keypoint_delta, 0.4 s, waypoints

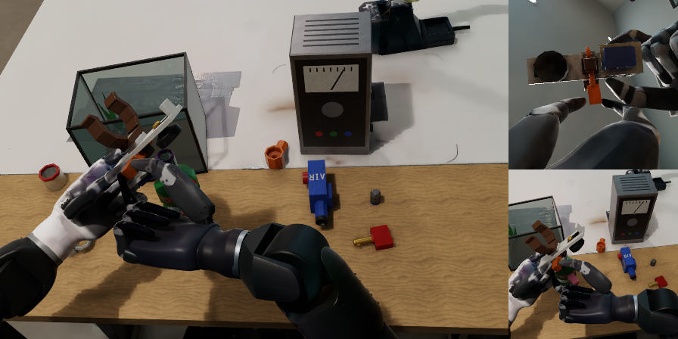R -213 447 391, -51 -46 73, -75 65 -11, 18, tips -19 79 180, -21 125 189, -26 87 129, -44 91 126, -64 96 121. L -226 471 433, 74 -67 5, 20 29 94, 31, tips 10 94 158, 9 156 163, 19 114 109, 37 109 105, 54 114 103. Camera 710, -11 76 64, 99 14 0

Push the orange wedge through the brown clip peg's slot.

R468495475525516520536498523t500501500i500497499 L499499498495491473508509531t500500500i500500500r500500500
